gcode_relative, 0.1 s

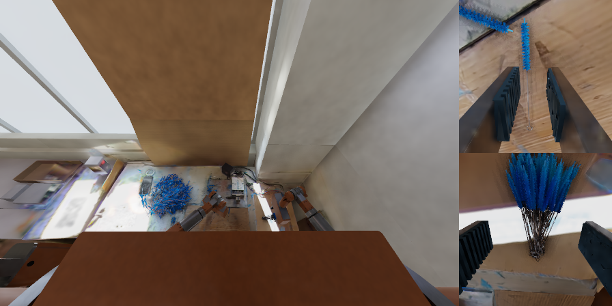R 321 -294 77, 0 0 -100, -100 -10 0, 70. L 348 94 35, 0 0 -100, -49 -87 0, 21. Base. Camera 60 0 985, 66 0 -75, 0 -100 -1

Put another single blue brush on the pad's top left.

T1 G91 G1 X0.0 Y0.0 Z0.0 A0.0 B0.0 C0.0 S70.0
T2 G91 G1 X0.7 Y0.1 Z-1.8 A0.0 B0.0 C0.0 S21.5
